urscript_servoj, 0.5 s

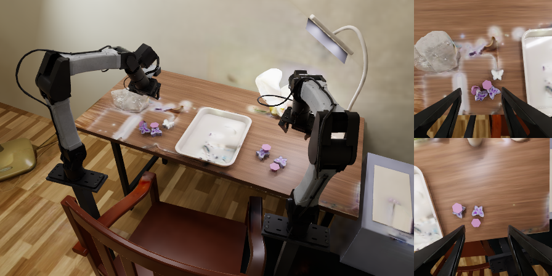R joints 15 81 74 -69 9 30, 281 -349 170, 26 -8 -96, -27 -96 1, 70. L joints -27 93 79 -50 -10 -17, 361 248 164, 47 -5 -88, -13 -99 -2, 69. Camera -608 -261 872, 72 20 -66, 27 -96 2
servoj([0.2698, 1.4058, 1.2848, -1.2084, 0.1489, 0.5198]) # right
rq_move(72) # right
servoj([-0.4705, 1.6163, 1.3806, -0.8778, -0.1696, -0.2984]) # left
rq_move(76) # left

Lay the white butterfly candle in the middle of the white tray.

servoj([0.3541, 1.5047, 1.2214, -1.1258, 0.1537, 0.7029]) # right
rq_move(74) # right
servoj([-0.5709, 1.8123, 1.4496, -0.7611, -0.2141, -0.3828]) # left
rq_move(78) # left
